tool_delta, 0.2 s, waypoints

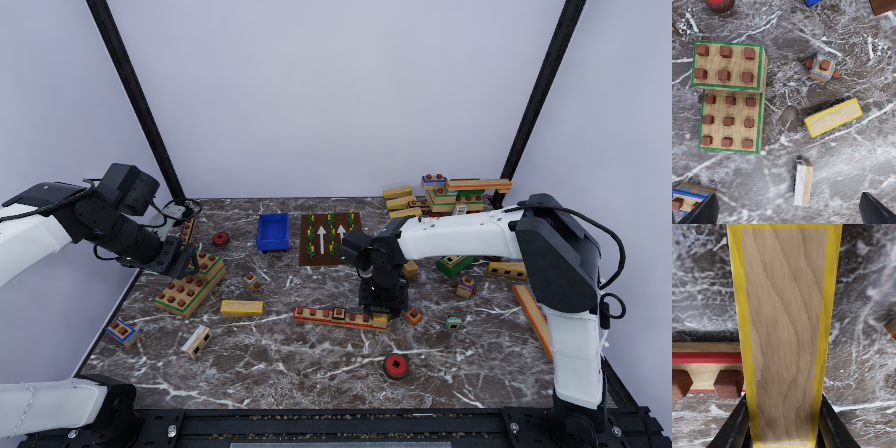R 94 621 401, 0 100 1, 99 0 -15, 31. L -328 460 418, 12 91 40, 96 -1 -26, 83. Camera 660, -1 65 76, 100 1 0

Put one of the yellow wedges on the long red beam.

R501499496500500500469 L500500500500500500499
